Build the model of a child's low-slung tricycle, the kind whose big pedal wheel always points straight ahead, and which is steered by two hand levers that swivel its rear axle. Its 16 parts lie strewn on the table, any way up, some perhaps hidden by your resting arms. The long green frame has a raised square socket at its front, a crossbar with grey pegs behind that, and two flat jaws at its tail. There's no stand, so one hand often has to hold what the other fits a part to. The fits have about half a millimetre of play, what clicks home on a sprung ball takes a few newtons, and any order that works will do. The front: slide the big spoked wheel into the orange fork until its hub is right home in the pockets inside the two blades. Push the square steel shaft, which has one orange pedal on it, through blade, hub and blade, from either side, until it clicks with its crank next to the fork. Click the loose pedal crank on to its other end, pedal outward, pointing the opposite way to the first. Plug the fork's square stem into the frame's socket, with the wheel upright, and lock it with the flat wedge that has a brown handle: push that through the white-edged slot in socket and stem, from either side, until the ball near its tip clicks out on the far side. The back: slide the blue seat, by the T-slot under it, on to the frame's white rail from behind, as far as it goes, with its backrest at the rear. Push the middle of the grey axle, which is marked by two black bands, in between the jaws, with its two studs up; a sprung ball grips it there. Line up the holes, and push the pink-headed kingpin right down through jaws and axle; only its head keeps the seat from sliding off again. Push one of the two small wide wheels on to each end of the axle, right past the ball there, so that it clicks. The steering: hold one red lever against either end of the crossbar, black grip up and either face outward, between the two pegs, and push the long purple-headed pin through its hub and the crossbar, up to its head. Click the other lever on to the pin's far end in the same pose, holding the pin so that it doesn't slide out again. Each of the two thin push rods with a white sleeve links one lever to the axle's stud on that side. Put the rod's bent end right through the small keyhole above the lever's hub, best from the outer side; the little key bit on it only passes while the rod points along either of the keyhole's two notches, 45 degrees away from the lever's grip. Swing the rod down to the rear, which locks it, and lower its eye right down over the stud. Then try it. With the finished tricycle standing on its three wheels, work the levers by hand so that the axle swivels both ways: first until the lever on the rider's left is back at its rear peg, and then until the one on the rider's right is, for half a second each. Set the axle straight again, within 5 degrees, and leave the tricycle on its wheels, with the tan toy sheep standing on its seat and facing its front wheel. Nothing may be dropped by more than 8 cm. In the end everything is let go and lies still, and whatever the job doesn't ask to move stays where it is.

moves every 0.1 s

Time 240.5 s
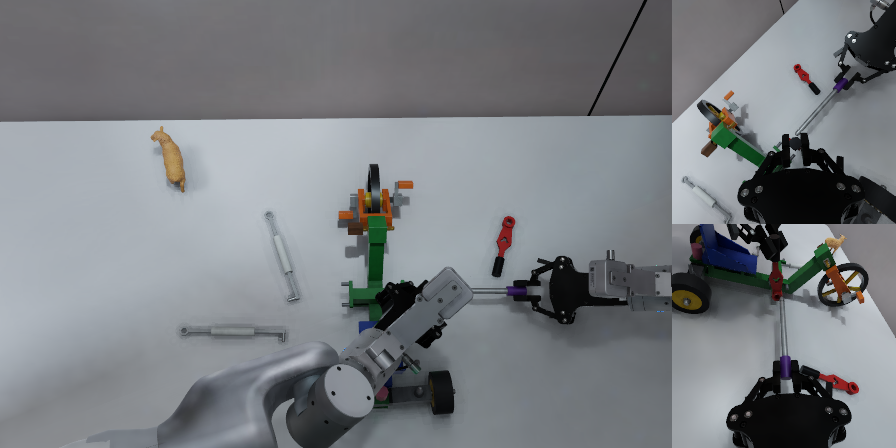C564 R563752347411543515501469595012e625701261 L531734339548553570571523433012e425700267

R497504497e502494503
R502505498
R502503499
R502503499
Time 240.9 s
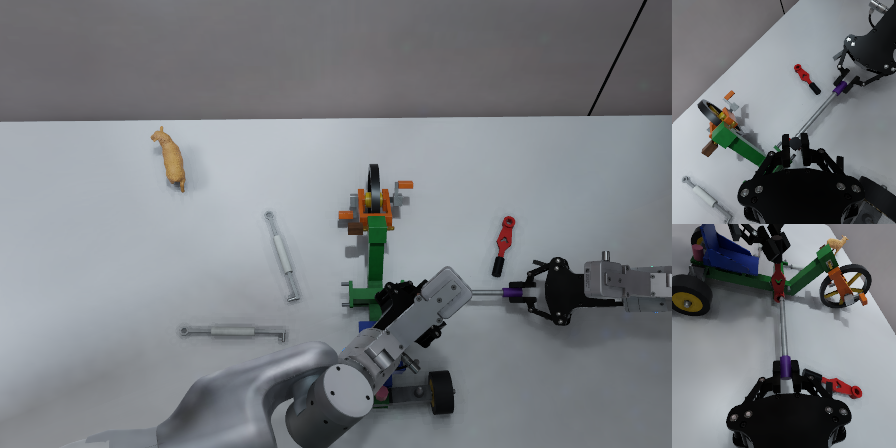C564 R563752346411543514500469595012e625699262 L531734340548553570571523434012e425700267

R502503498
R502502499
R501501499
hold
